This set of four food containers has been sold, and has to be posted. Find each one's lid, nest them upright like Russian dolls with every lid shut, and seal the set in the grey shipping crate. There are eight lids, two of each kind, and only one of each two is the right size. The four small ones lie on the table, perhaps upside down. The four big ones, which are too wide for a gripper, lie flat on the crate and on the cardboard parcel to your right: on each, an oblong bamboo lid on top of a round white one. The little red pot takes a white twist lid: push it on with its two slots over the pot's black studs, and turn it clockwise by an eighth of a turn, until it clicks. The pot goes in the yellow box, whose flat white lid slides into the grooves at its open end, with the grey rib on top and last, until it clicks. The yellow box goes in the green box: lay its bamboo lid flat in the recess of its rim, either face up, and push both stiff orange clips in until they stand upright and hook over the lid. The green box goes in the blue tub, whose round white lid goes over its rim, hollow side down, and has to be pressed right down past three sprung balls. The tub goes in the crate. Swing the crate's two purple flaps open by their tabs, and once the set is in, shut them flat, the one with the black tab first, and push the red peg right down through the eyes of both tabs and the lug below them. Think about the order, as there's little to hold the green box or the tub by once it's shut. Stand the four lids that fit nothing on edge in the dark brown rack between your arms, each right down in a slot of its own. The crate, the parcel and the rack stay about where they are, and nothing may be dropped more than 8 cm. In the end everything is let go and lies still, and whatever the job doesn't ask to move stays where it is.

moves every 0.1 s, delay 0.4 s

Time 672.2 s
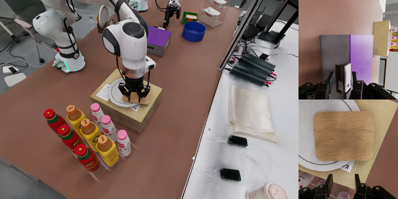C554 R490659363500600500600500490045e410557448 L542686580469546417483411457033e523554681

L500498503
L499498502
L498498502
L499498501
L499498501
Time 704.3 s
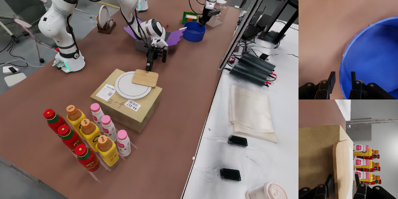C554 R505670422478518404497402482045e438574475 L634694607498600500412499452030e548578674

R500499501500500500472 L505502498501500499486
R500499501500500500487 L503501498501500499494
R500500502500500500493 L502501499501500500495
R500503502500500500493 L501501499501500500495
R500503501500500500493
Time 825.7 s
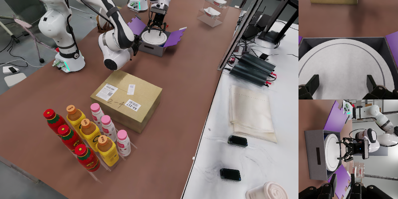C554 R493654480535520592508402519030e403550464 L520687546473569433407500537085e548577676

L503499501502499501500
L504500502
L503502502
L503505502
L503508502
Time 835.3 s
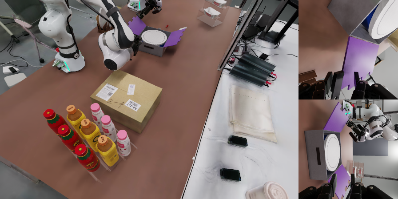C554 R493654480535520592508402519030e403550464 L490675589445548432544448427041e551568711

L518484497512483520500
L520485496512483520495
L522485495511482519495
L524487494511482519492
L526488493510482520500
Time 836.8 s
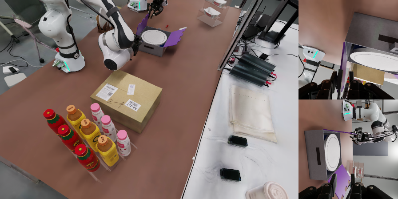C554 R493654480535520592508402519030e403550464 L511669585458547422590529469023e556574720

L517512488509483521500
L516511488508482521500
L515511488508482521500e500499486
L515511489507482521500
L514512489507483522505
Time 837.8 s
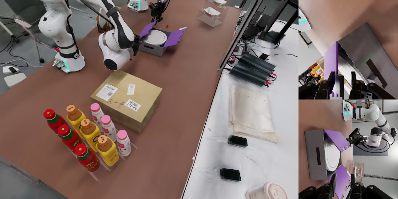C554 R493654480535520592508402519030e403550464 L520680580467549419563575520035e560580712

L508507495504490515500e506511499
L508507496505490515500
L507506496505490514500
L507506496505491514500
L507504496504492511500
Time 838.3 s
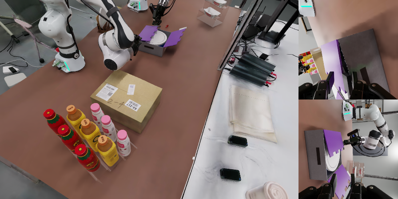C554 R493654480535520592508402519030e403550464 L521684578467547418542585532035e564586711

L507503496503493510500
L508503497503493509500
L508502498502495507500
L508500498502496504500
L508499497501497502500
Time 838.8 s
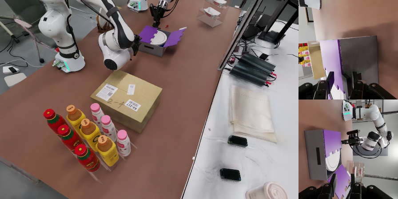C554 R493654480535520592508402519030e403550464 L521688578467547418524588541035e566590710

L508498497
L508498498
L508498498
L508498499
L506498500
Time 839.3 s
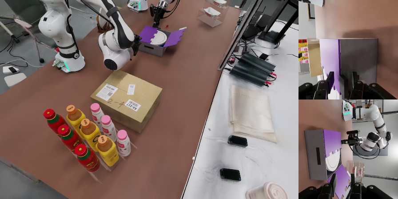C554 R493654480535520592508402519030e403550464 L521689578467547418518588543035e567592710

L504499501
L502499502
L502499502
L502499502
L501499502
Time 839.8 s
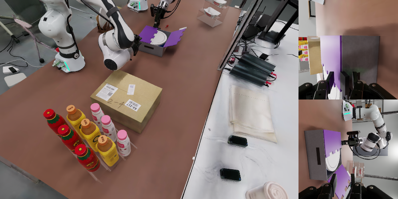C554 R493654480535520592508402519030e403550464 L522688577468547418516588544035e566592710

hold
hold
L498499501
L497499501
L497499500
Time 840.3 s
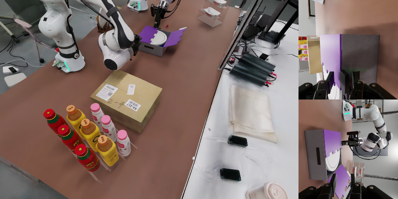C554 R493654480535520592508402519030e403550464 L523688577468547418516588544035e566591710

L498499499
hold
hold
hold
hold
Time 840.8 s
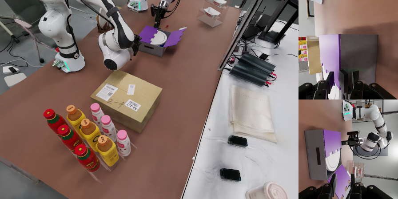C554 R493654480535520592508402519030e403550464 L523689577468548418517588544035e566590710

Le496490497
Le489478492
Le482466487
L499501502e476457482
L499502503e471452477
L500503502e467452475
L501502501e466456475
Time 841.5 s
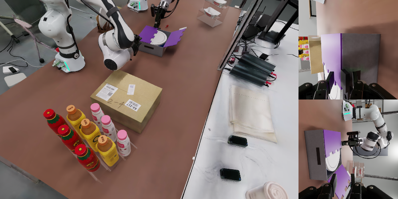C554 R493654480535520592508402519030e403550464 L523688577468546417516589543035e565588709

L502501501e466461476
L502501501e468467478
L501501501e469472479
Le469476479
Le468478478
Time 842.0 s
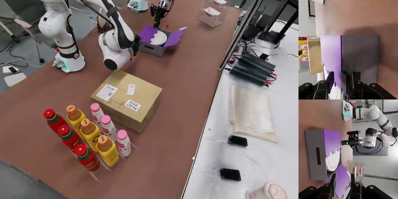C554 R493654480535520592508402519030e403550464 L523688577468547418517588544035e555573702

Le466479477
Le463479475
Le459480475
Le456481474
Le455483475
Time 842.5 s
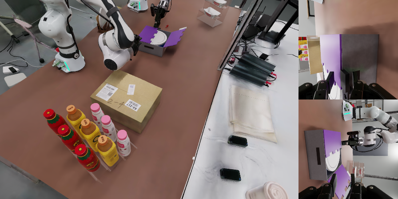C554 R493654480535520592508402519030e403550464 L523688577469547418517588544035e542562694

Le455485475
Le456489476
hold
L501503501
L502505501
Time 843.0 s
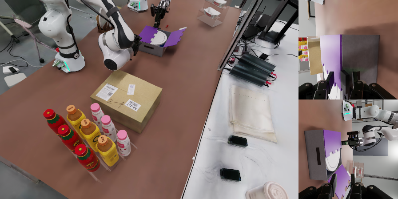C554 R493654480535520592508402519030e403550464 L523688577467547418517588544035e527555684

L503505500
L504505500
L502505499
L500505499
L498505498
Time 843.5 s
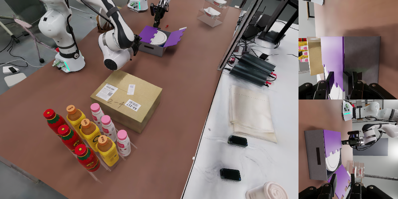C554 R493654480535520592508402519030e403550464 L522687577468548418518588544035e518552680

L499505498
L500504498
L502503498
L502502498
L503501498
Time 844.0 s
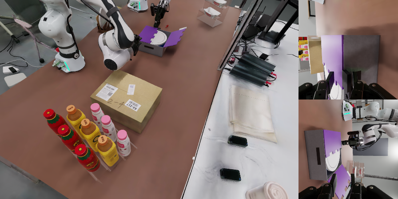C554 R493654480535520592508402519030e403550464 L523687578468547418517588544035e518552680

L502500498
L502500499
hold
hold
hold
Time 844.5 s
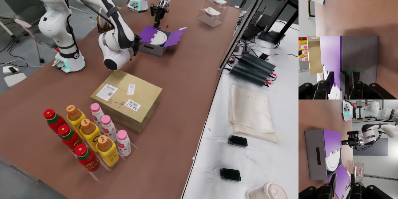C554 R493654480535520592508402519030e403550464 L523688577468547418516588544035e518553680

hold
L504498509
L507495518
L510491529
L511486537
L520479533498504497500
L529473526497505494500
L528473518497505494500
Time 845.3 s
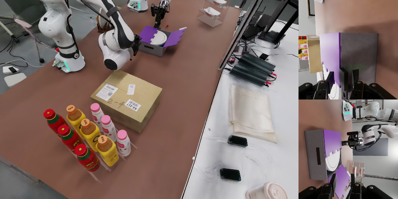C554 R493654480535520592508402519030e403550464 L525689578469547417516588544035e519553680

L530476507497506493500
L532479498497507491500
L536481491496508490500
L528485492497507492500
L530488491497507492500
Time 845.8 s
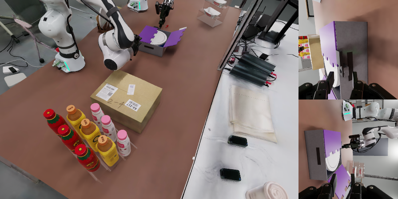C554 R493654480535520592508402519030e403550464 L535685586470547417523588541035e519551685

L532492490497508491500
L538493488496509490500
L531496491497507493500
L533497490496507492500
L534496489496508491500
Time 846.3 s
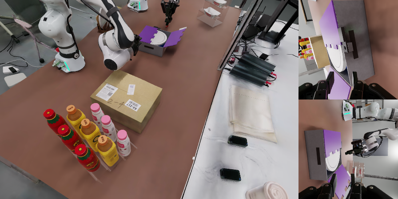C554 R493654480535520592508402519030e403550464 L548679582470547417536586536035e520551686

L539494486496509490500
L531494489497507493500
L532495488497507493495
L530496489497508493495
L529496489497508492495
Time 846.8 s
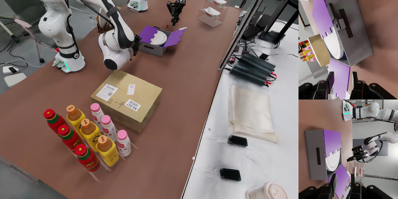C554 R493654480535520592508402519030e403550464 L562676578470547417550582529035e525554685

L527496490497507493500
L519497493498505495500
L510502493499505497500
L504505492499504499500
L501507492500504499500
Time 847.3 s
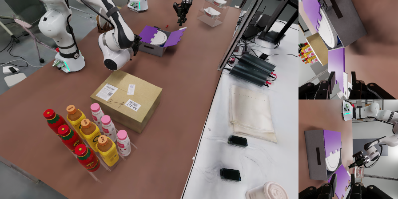C554 R493654480535520592508402519030e403550464 L574674573470547417560577522030e531557683

L499507492500504499500
L498506491500504499500
L497506490500503499500
L497505490501503499500
L498505491
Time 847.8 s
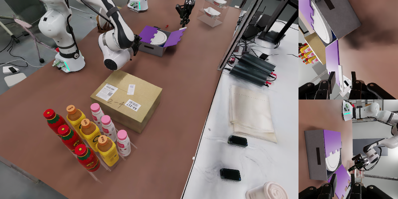C554 R493654480535520592508402519030e403550464 L579675570470546417563575519030e534560681

L498503493
L499502495
L499501497
L499501498
L498501499
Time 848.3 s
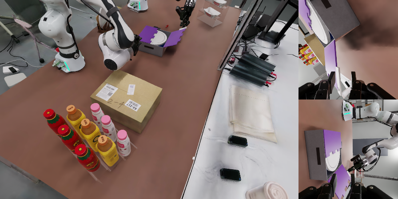C554 R493654480535520592508402519030e403550464 L579677568469546417564575517030e536563679

L498501499
hold
hold
hold
hold
hold
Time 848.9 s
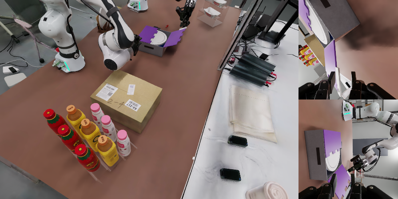C554 R493654480535520592508402519030e403550464 L578678567468546417565574517030e536563679

hold
L499500496
L497499491
L496499487
L495500484
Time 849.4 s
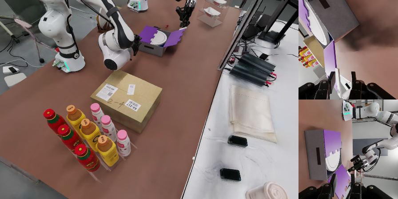C554 R493654480535520592508402519030e403550464 L578678567468547418565574517030e536563678

L495500484
L495500483
L496500484
L496500484
L498500489
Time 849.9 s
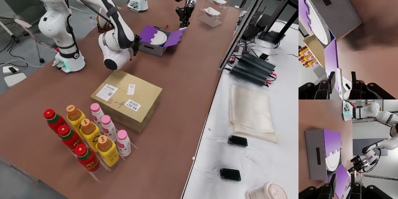C554 R493654480535520592508402519030e403550464 L577677564468547418565574517030e536564677

L500500493
L500497497497501497500
L498494500495503493500
L496491501494506489500
L494488502493507487500
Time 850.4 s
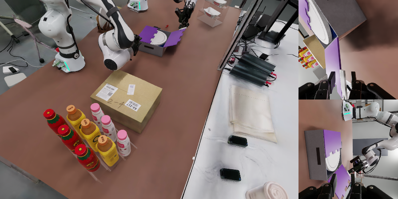C554 R493654480535520592508402519030e403550464 L575678559467548419565574517030e536565675

L492484505492509484500
L490480507491510481500
L486478510490511479495
L482477513490512478495
L479475514489512477494
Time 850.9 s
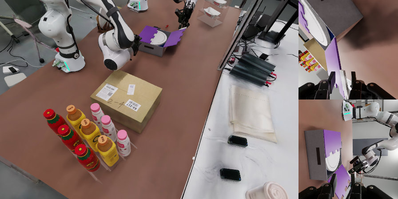C554 R493654480535520592508402519030e403550464 L575677558467548419573568511030e536565675

L476475515489513477500
L473476516489513477500
L472478516489513478500
L471480517488512478495
L470482517488512478495
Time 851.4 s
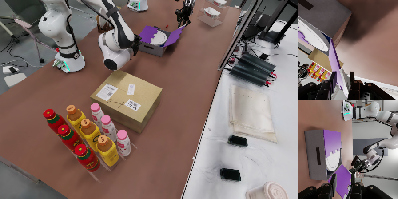C554 R493654480535520592508402519030e403550464 L573674559467548419588547492024e533562677

L470484518488512478494
L470486518488512477500
L470488518488512477500
L470490517489512477500
L470493517489512478500
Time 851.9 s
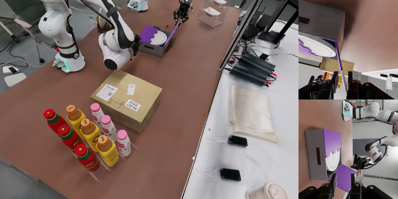C554 R493654480535520592508402519030e403550464 L566670562467549419594518473019e528557680

L471495516489512477500
L473497515489512477506
L474499515489512477506
L475500514489512477508
L476502513489512477500
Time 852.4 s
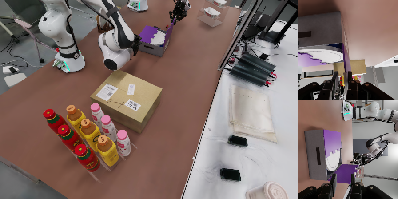C554 R493654480535520592508402519030e403550464 L557669565467548419589488456018e524554682

L477503512489511476500
L478503511489511476500
L480504510489511476500
L482505510489511476500
L485507509489511476500
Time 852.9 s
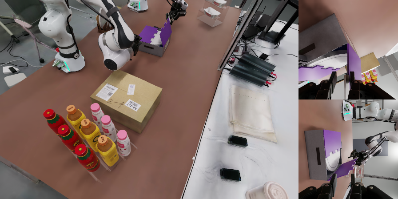C554 R493654480535520592508402519030e403550464 L549673568466548419570456444026e522553682

L486509508490511476500
L488511507490511476505
L490513505490511476505
L492515504489511476505
L494516503489511477500
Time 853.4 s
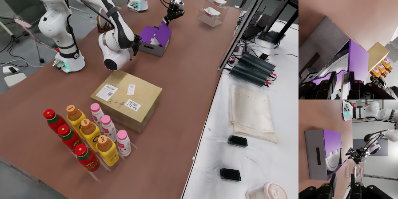C554 R493654480535520592508402519030e403550464 L544677570466547419547434442026e521553682

L496512503492507484500
L498511503493506485500
L499509501493505485500
L500508501493505485500
L501508500493505485500
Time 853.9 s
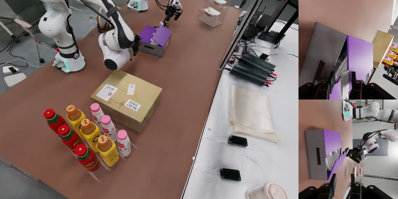C554 R493654480535520592508402519030e403550464 L540682571466547419514417446031e522554680

L501509500493506485500
L502507500494504488500
L503506499494503489500
L504505499495502490500
L504503498496501492500
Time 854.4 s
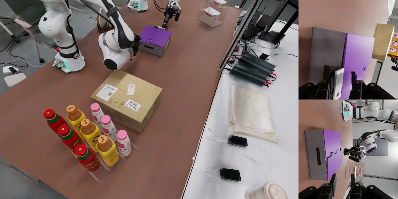C554 R493654480535520592508402519030e403550464 L539685571465548419497413450031e524556679

L504502498497500495500
L504501499497499496500
L504501499497498497500
L504501500498498497500
L503500499498498497500
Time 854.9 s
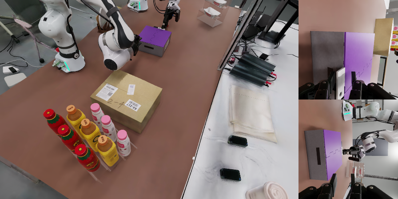C554 R493654480535520592508402519030e403550464 L539687572465548419486412454031e525557678

hold
hold
hold
L500500502
L500499503
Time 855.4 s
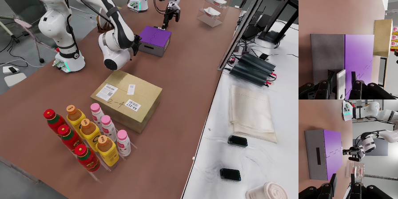C554 R493654480535520592508402519030e403550464 L540688571467547418484412456031e525557677

L499499502
L499499502
L499499502
L499499501
L499498501
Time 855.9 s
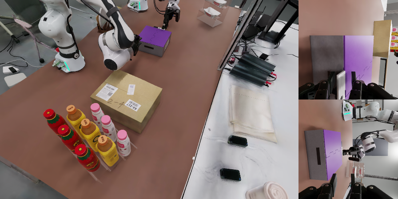C554 R493654480535520592508402519030e403550464 L540688571468547418483412456031e525557677

L500498501
L500498500
L503495509
L507493518
L511488528
L512483536
L512482544499507496500
L511484549500512492500
L509490546501517488500
L507496542501520485500
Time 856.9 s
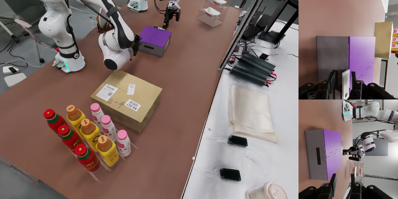C554 R493654480535520592508402519030e403550464 L542688575470548418484412455031e524556678

L504500537499522484500
L503503534497523484500
L504504534495523485500
L505504534494522485500
L506505534493522485500
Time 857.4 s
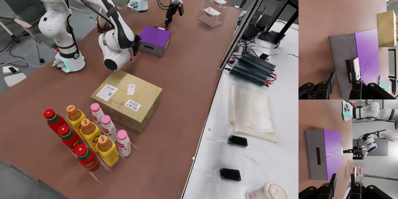C554 R493654480535520592508402519030e403550464 L548686592463554424462417459031e522552685

L505505533492522485500
L505506532490521485500
L505507531489521485500
L505508530488520485500
L504509530488519485500
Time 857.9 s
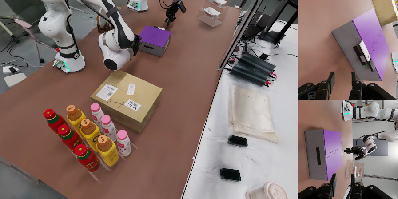C554 R493654480535520592508402519030e403550464 L551688603456557431436426479031e524552688

L504510529488519484500
L504510528488518484500
L504510527488517483500
L504509527488517483500
L504509527488516483500
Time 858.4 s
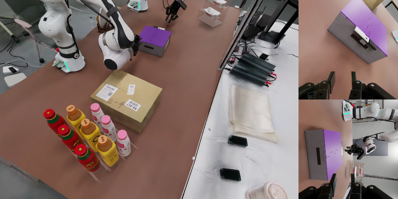C554 R493654480535520592508402519030e403550464 L553689612454557432420440504031e525552690

L504509526488516483500
L502507520492512488500
L501506519492510489500
L500505517493510490500
L501505517493509490500
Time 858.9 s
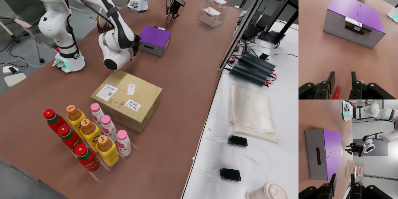C554 R493654480535520592508402519030e403550464 L556692620456557431411465528031e527552693

L501504514495507493500
L501504513495506493500
L501503512495506493500
L501503512495506492500
L502503513495506492500
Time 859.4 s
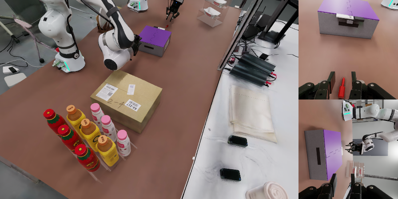C554 R493654480535520592508402519030e403550464 L557693625458557430410484541031e528552695

L501503511496505494500
L501502508497503496500
L500501505
L500501504
L500501503
